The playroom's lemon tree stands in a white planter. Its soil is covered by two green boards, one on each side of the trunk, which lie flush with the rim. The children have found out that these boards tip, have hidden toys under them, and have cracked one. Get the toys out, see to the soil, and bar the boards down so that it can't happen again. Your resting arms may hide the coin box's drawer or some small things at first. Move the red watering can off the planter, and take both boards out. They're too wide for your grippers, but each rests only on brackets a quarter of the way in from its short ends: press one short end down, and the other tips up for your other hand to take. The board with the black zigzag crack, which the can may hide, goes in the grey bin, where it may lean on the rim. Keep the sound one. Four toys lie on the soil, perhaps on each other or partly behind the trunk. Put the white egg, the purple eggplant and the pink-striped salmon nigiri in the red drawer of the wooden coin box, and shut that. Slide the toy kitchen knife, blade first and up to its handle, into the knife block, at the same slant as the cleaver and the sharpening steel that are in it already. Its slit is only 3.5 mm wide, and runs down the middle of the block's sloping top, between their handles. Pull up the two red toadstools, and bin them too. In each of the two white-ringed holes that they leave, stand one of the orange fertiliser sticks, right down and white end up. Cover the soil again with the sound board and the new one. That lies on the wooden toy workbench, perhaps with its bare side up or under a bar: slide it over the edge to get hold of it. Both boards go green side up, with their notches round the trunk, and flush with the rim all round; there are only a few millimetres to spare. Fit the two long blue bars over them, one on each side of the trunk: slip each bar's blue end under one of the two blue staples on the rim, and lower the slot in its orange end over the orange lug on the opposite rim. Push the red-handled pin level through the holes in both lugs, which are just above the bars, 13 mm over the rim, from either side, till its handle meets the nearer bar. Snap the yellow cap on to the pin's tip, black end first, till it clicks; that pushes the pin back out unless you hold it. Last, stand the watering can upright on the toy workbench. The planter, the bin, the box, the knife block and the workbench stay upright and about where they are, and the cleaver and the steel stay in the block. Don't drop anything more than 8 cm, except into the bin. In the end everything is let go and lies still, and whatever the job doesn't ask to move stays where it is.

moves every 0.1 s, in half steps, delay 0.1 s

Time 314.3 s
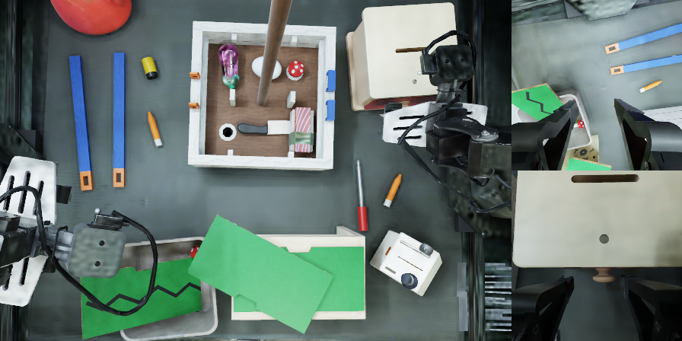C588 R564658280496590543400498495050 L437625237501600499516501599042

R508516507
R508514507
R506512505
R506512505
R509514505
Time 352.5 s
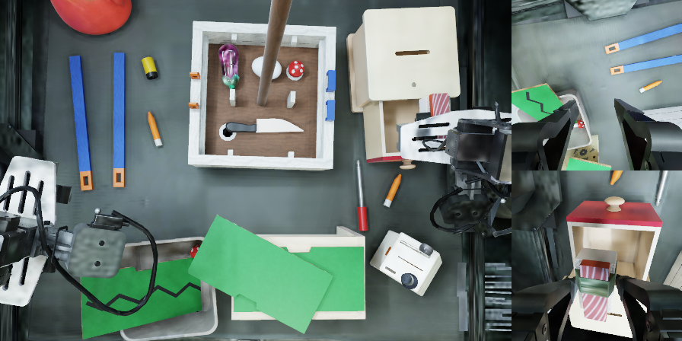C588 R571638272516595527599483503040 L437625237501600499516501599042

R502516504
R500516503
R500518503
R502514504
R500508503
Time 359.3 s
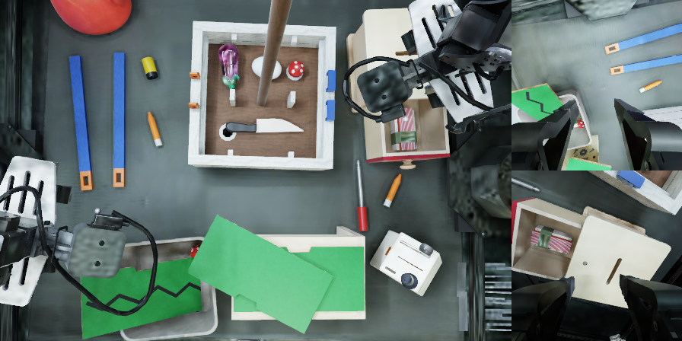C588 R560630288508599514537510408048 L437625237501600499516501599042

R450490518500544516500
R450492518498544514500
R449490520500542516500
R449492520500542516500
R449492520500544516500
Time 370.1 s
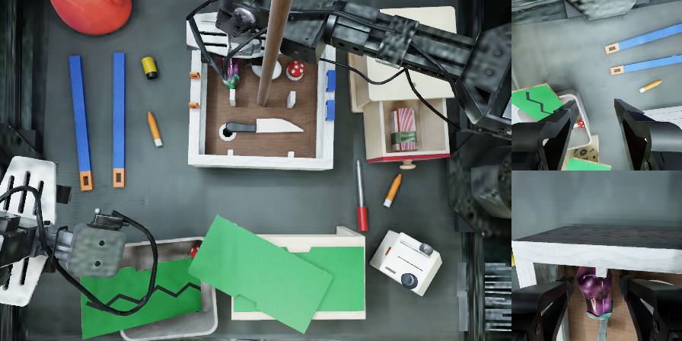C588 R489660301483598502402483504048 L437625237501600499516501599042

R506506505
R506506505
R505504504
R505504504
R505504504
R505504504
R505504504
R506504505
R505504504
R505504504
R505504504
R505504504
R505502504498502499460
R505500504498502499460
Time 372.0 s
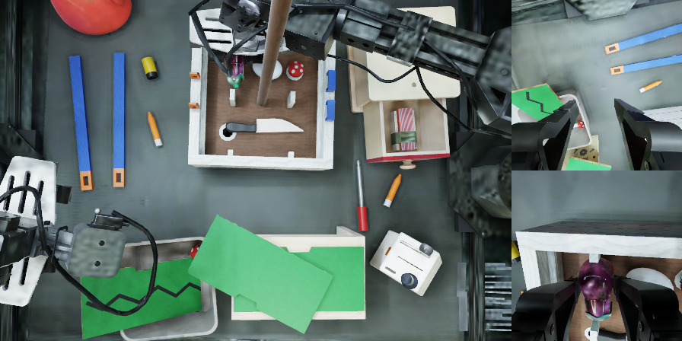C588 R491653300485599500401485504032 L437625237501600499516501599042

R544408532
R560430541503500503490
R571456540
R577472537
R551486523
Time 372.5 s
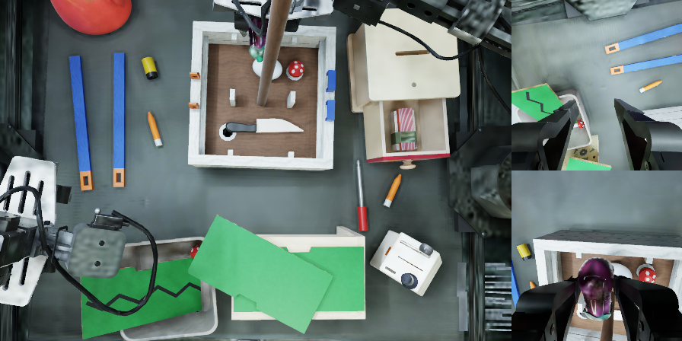C588 R502638306483599502402483503032 L437625237501600499516501599042

R553492509
R563496494500498500490
R577494490
R578500483
R573508470501500498490
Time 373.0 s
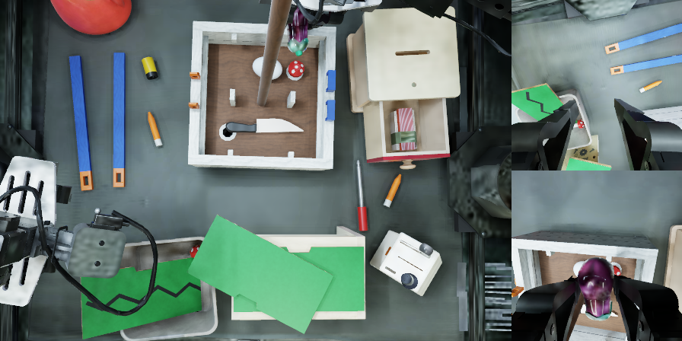C588 R516634307482598502402482502032 L437625237501600499516501599042

R569514456
R544514470
R543516468
R552518461501498498490
R562520453
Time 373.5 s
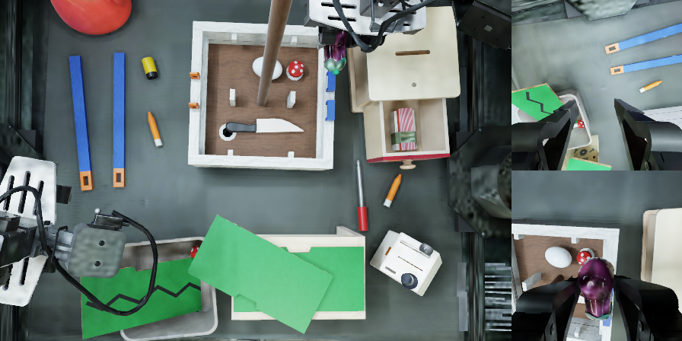C588 R529635299482598503402482502032 L437625237501600499516501599042

R540516466
R541518464
R551520456498496496490
R557520452
R559522450501496496490
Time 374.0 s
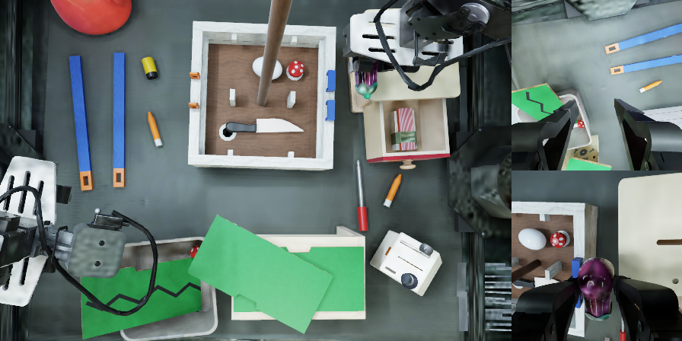C588 R541636291481598504402481501032 L437625237501600499516501599042

R560522449
R538520464
R534518469498498496490
R537520469
R539520467497498495490
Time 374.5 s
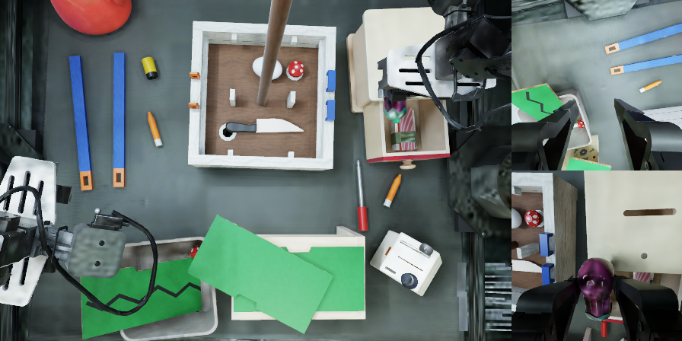C588 R552637282481598505402481499032 L437625237501600499516501599042

R536518467497498495490
R531520474497500495490
R526520475497500495490
R521524481497500495490
R517524486498500493490
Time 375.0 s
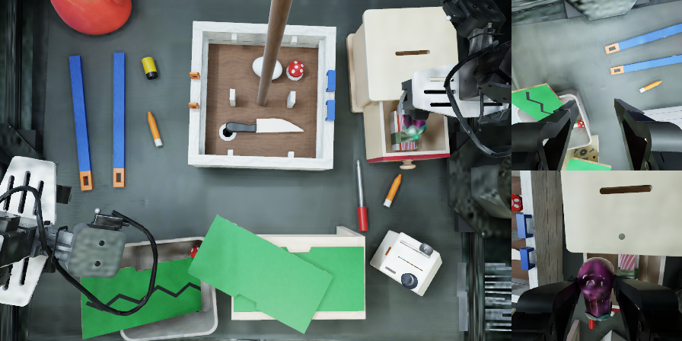C588 R559638277480598505402480498032 L437625237501600499516501599042

R512526489498500493490
R508526491497500495490
R505526494497500495490
R501524496497500495490
R501526496495500493490
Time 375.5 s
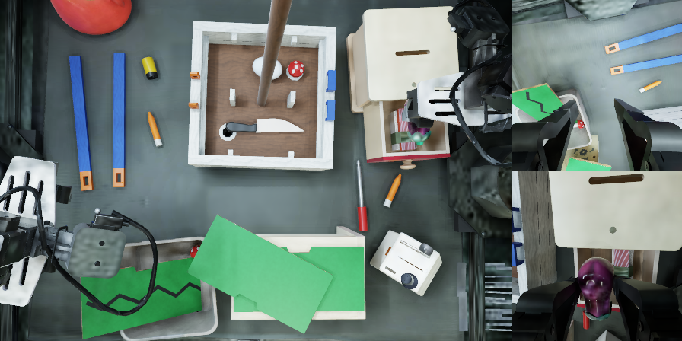C588 R561641275480598506402480497032 L437625237501600499516501599042

R501526496495500493490
R501526496495500493490
R501528496495500493490
R500524497495500493490
R500520497495500493490
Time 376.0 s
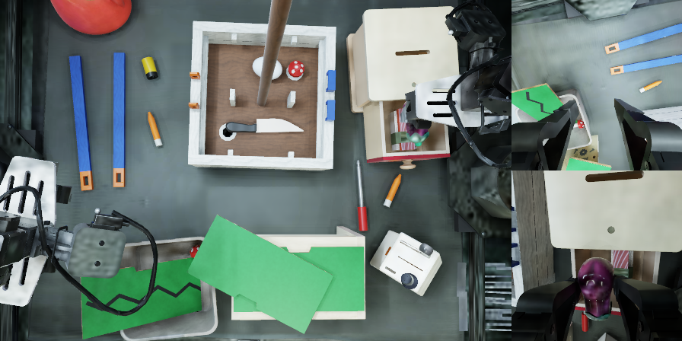C588 R562643275480598506402480498032 L437625237501600499516501599042

R500518497495500493490
R501518498495500493490
R501516498497500495490
R501516498498500493490
R500516497497500492490
R500514497495498493490
R500514497495500493490
R500514497497500495490
R498514499497500495490
R500514497497500495490
R500514497497500495490
R501514498495500493490
R498526496495500493490
R495538496497500495490
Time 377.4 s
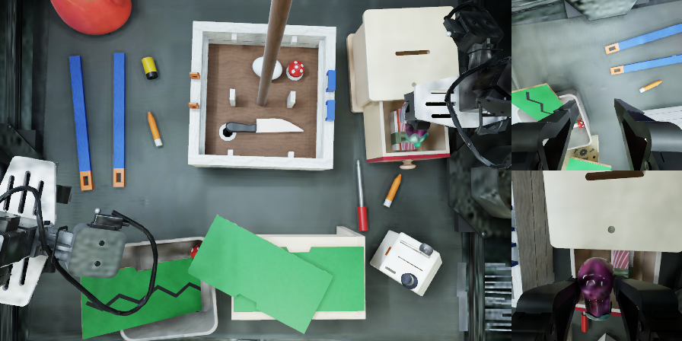C588 R562643275480598506402481497032 L437625237501600499516501599042

R495550496497500495490
R498556496495500493490
R500552497495502493490
R503548497495500493490
R503542497495500493490
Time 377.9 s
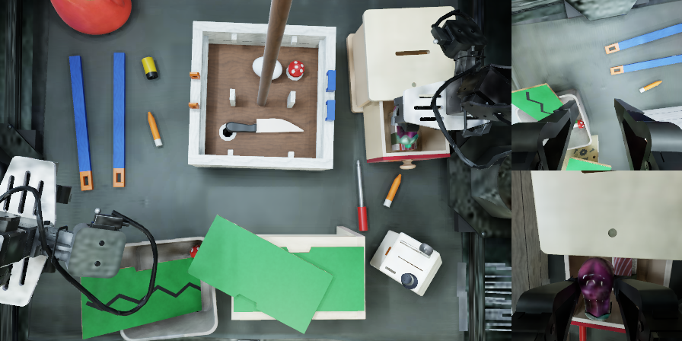C588 R561650275480598506402480497032 L437625237501600499516501599042

R503538497495500493490
R504534498495500493490
R505532497495500493490
R505530497497500492490
R505528497497500492490
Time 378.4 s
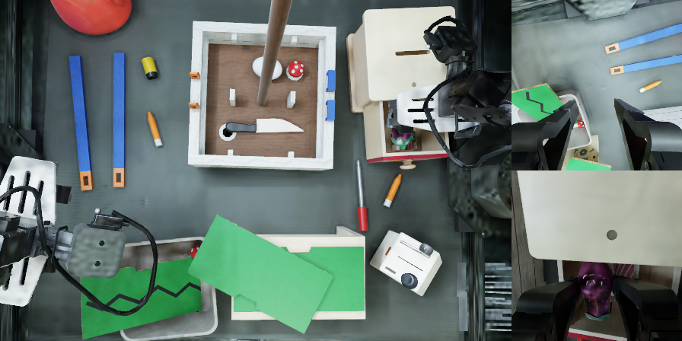C588 R561654275480598505402480497032 L437625237501600499516501599042

R505528497495500493490
R505528497497500495490
R507526498497502495490
R508524497497500492490
R508522497497500492490
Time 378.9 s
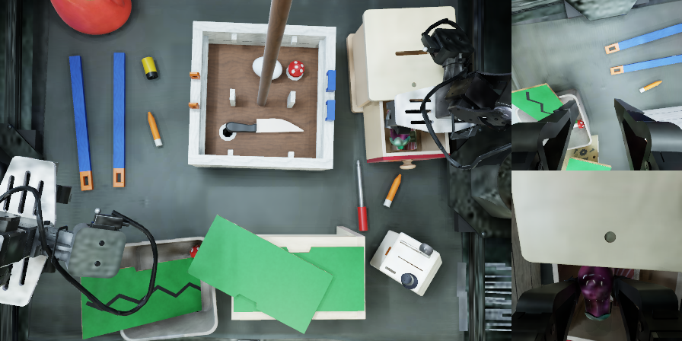C588 R561657275480598506402480497031 L437625237501600499516501599042

R505518497495500493490
R505518497495502493490
R505518497495502493490
R505516497495502493490
R505516497495500493490
R507516498495500493490
R507516498495502493490
R507518498497502492490
R505516497497502492490
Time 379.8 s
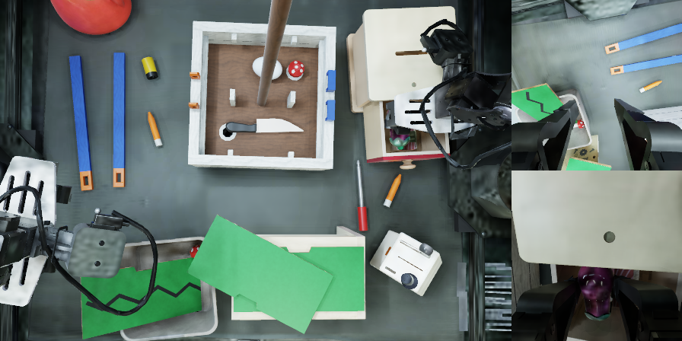C588 R561657275480598505402480497031 L437625237501600499516501599042

R505516497495502493490
R507516498495500493490
R505516497495500493490
R505516497495500493490
R507516498498500493490
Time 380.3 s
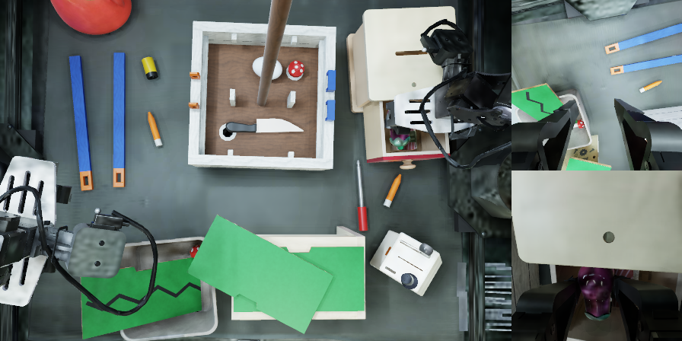C588 R561657275480598505402480497031 L437625237501600499516501599042

R505516497497500492514
R505516497495502493508
R504516498497502495506
R504516498497502495500
R505516497495502493500
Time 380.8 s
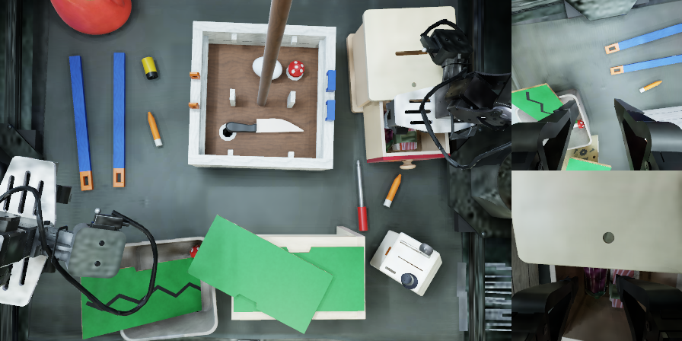C588 R561657275480598506402480497040 L437625237501600499516501599042

R505516497495502493500
R505490497495500493500
R505464497495500493500
R500438500
R496428502
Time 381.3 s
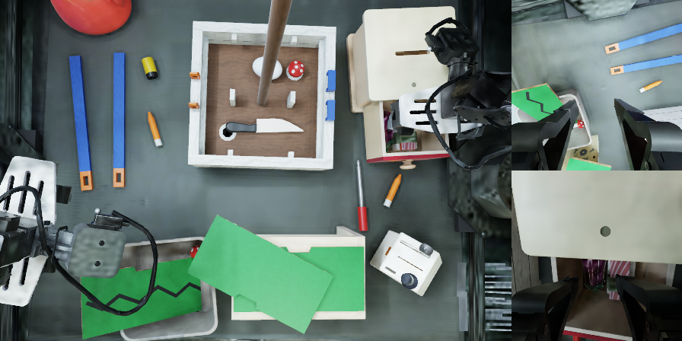C588 R562653274481598504402482496040 L437625237501600499516501599042

R484430518497504495500
R474432536495504493500
R462454554494504492500
R454474566492504491500
R449484572492504491500
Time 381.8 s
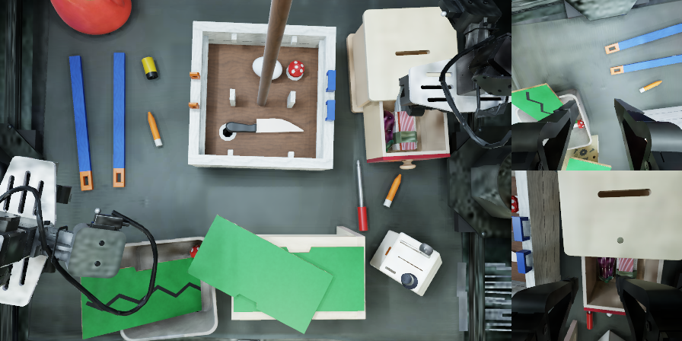C588 R558638279483599503401483498040 L437625237501600499516501599042

R462492554494504492500
R459494551494504492500
R451492558492502493500
R444492565492502493500
R460498550495502493500
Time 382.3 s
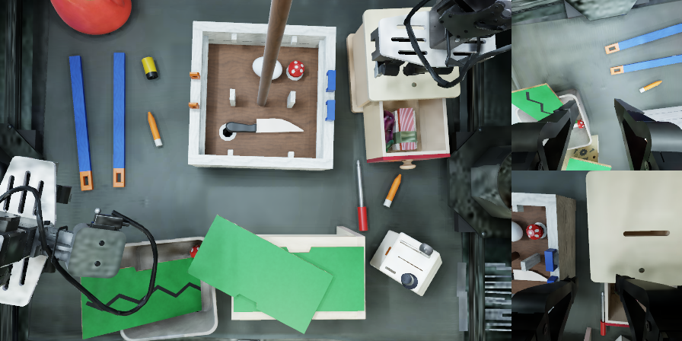C588 R549634291487599500401487500040 L437625237501600499516501599042

R452502543494504492500
R437502543491504492500
R426502547491504492500
R444506534494502492500
R441510523494502492500
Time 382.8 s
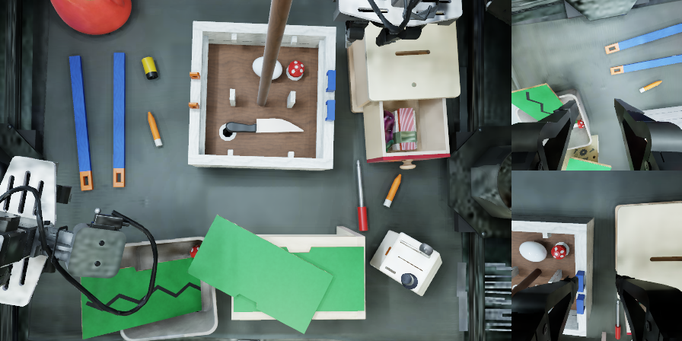C588 R538632301491599496400491502040 L437625237501600499516501599042

R426514513492504493500
R411514511492502493500
R408518506492502493500
R408520500494502492500
R432518497495502493500
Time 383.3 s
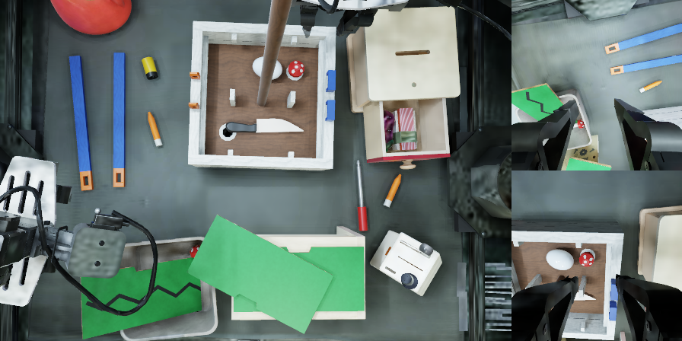C588 R522634304495600492400495504040 L437625237501600499516501599042

R439518495494500495500
R436518498494502495500
R436520498495502496500
R443522493495502496500
R456526494495502496500
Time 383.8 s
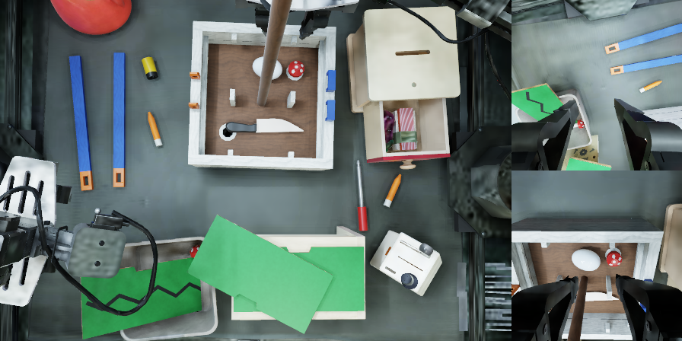C588 R510636303498599489400498505040 L437625237501600499516501599042

R466530494
R474532496
R481530497
R485528495
R488526495
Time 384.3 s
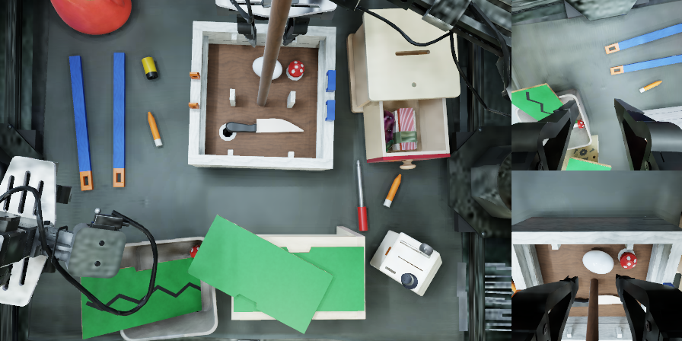C588 R505640303498599488400499506040 L437625237501600499516501599042

R491526495
R495530493
R497530492
R498530490497502495500
R497528492
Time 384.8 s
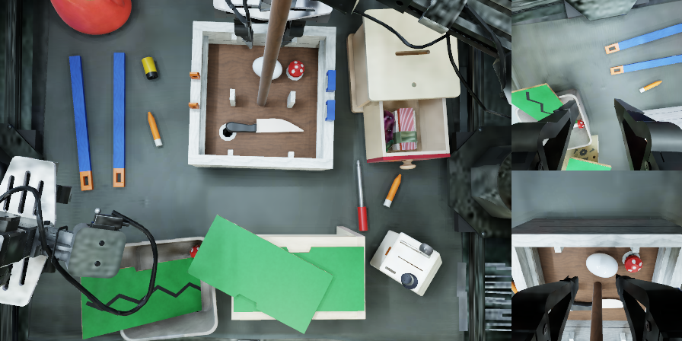C588 R504642303497599488400498506040 L437625237501600499516501599042

R497530492
R498526493
R498522493
R498520493
R498518493
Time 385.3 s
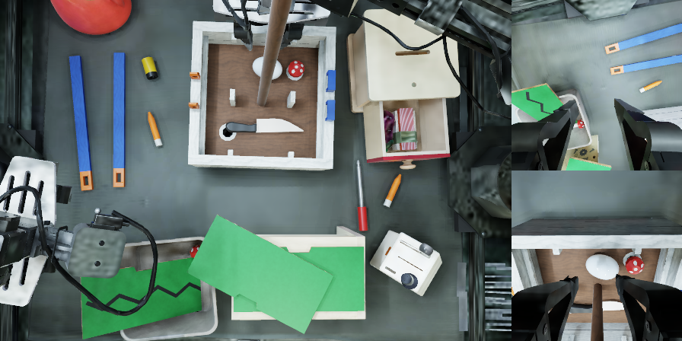C588 R504644302498599488400498506040 L437625237501600499516501599042

R498518493
R498518493
R498518493
R498518493
R498518493
R500514494
R500508497
R501504498
hold
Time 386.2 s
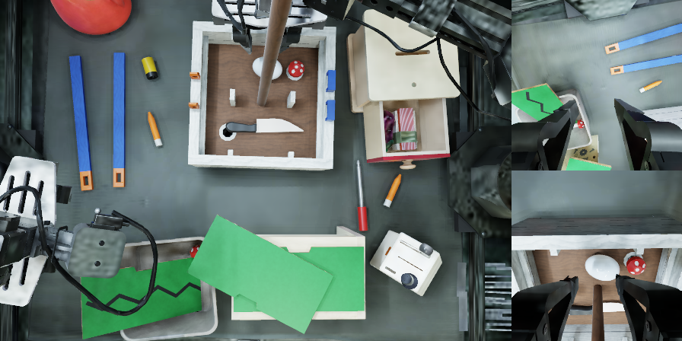C588 R503646302499599487400500507040 L437625237501600499516501599042

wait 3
R496516499500500500521
R494530498500500500521
R495534496500500500512
R497528495
R498526496
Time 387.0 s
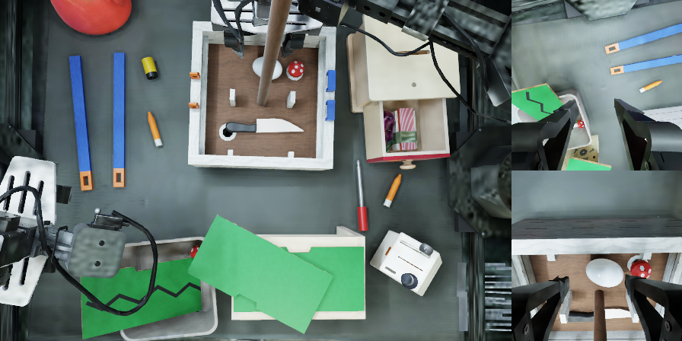C588 R503650301499599487400500507060 L437625237501600499516501599042

R501528496
R503528497
R501524498
R501520498
R500518497
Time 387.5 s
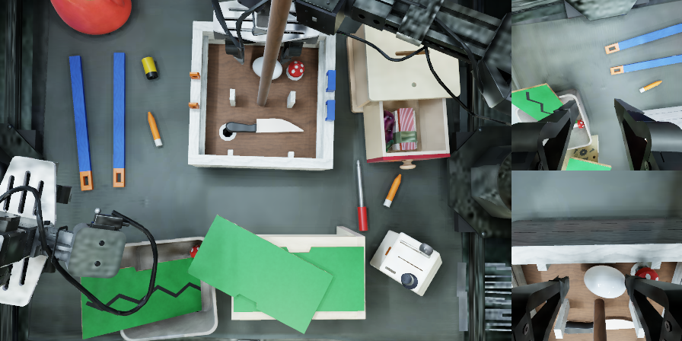C588 R503656301499599487400500507060 L437625237501600499516501599042

R501516498
R501516498
R503514497
R501514498
R501512498
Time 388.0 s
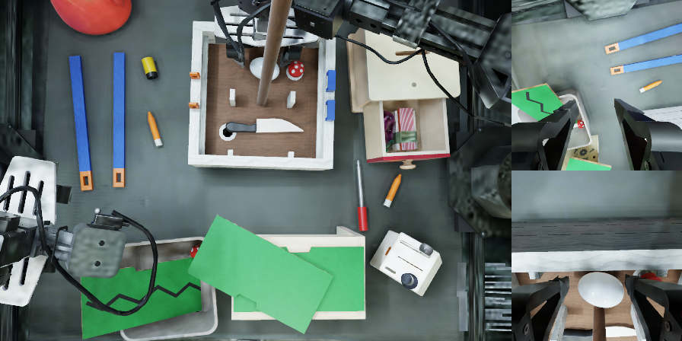C588 R503659300499599487400500507060 L437625237501600499516501599042

R503514500
R503510500
R503504500
hold
hold
